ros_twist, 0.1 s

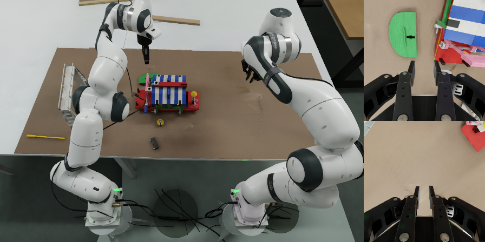R 452 -334 320, 0 0 -100, 71 71 0, 20. L 657 176 211, -18 5 -98, -97 -17 17, 32. Camera -189 -7 1126, 46 -1 -89, 0 -100 2

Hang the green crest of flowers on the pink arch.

right_twist: {linear: {x: 0.000, y: 0.000, z: 0.000}, angular: {x: 0.00, y: 0.00, z: 0.00}}
right_gripper: {position: 0.019}
left_twist: {linear: {x: 0.042, y: 0.012, z: -0.117}, angular: {x: -0.08, y: 0.03, z: 0.02}}
left_gripper: {position: 0.032}
